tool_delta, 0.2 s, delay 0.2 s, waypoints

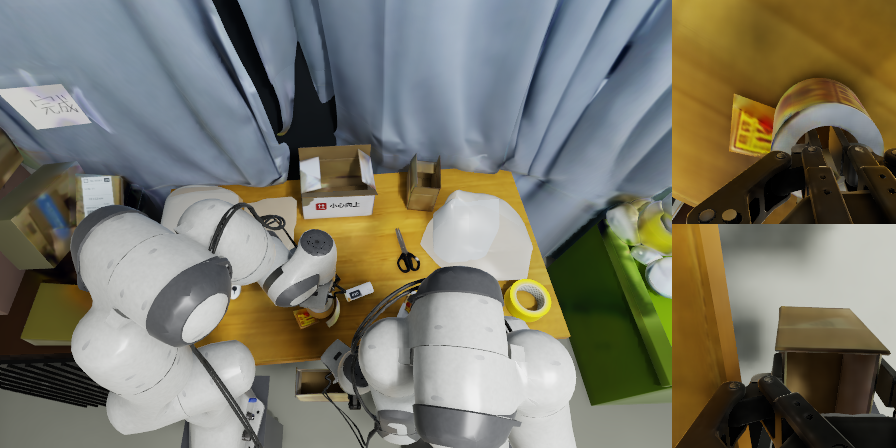R 41 1161 190, -2 100 9, 2 9 -100, 66. L -52 1084 396, -3 100 0, 81 2 58, 14. Camera 1127, 0 86 51, 100 0 0

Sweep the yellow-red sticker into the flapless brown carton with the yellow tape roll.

R516494497500500500499 L511496474499500486526
